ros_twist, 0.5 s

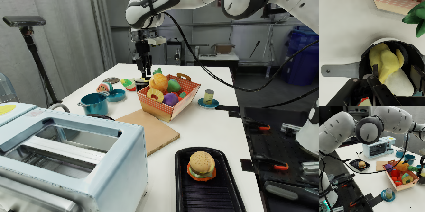R 695 -268 114, -11 11 -99, 11 99 10, 53. Camera 386 580 431, 24 -84 -49, -97 -26 -4

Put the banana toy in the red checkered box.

twist: {linear: {x: -0.003, y: 0.004, z: -0.052}, angular: {x: 0.00, y: 0.00, z: 0.00}}
gripper: {position: 0.053}
